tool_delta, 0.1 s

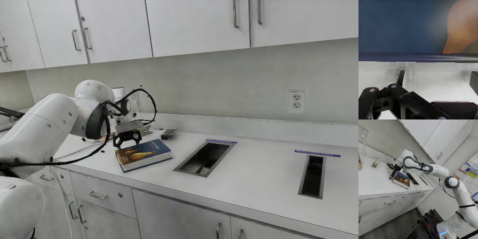R -327 500 1196, -1 100 4, -92 0 -40, 88. Camera 506, -3 28 96, 99 11 0

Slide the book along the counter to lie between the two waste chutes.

R501498499500500501499
